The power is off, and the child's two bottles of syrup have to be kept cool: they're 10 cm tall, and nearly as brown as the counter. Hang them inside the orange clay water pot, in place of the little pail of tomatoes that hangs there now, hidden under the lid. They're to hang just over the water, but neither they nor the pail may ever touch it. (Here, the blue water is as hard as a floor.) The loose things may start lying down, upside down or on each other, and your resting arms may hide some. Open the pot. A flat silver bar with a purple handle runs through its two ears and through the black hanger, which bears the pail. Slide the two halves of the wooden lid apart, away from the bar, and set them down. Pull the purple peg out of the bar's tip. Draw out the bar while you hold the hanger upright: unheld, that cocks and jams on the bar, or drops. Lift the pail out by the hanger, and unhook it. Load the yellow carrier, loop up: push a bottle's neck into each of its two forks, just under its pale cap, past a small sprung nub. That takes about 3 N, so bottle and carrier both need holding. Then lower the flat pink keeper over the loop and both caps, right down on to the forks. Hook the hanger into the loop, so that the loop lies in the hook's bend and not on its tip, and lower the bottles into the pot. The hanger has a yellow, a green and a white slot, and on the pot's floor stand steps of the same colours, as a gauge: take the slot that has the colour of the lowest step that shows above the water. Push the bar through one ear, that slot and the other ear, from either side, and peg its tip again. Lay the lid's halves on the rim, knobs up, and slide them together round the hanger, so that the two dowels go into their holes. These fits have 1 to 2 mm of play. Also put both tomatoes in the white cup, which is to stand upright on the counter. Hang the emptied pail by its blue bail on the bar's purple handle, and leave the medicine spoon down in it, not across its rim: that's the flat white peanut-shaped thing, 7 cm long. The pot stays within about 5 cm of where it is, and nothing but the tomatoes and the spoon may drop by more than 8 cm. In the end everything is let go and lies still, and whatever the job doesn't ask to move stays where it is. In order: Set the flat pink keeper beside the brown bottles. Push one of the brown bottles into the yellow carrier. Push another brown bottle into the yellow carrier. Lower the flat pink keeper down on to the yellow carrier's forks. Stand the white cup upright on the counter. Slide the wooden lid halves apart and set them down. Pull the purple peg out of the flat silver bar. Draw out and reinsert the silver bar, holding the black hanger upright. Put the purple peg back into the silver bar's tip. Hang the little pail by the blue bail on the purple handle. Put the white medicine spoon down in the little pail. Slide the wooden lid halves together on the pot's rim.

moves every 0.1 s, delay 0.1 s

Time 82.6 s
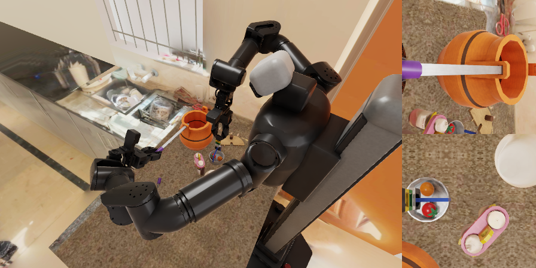C548 R523697425494599490414500552026e572597481 L451692403549557566580500441019e470618300

R501514498
R502509497
R504504496
R507501495
R509501493
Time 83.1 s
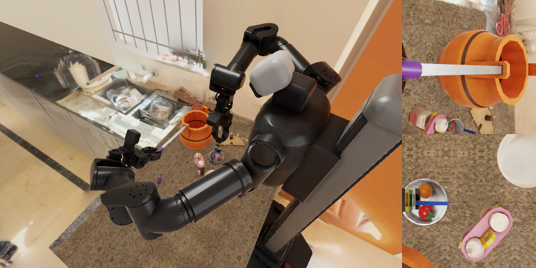C548 R524701424494599490414500552026e571599481 L451692403549557566580500441019e470618300

R510501493
R509501493
R507500494
R505500495
R503500497
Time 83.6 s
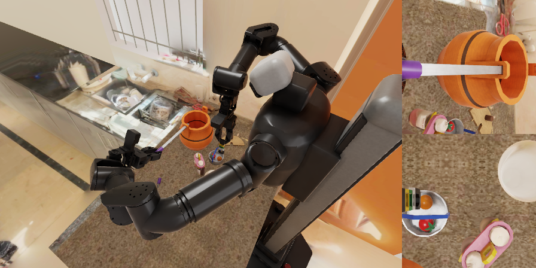C548 R528701422494599490414500551026e571599481 L451692403549557566580500441019e470618300

R501500498
hold
hold
R500494498
R501489498
R499476498500499501490
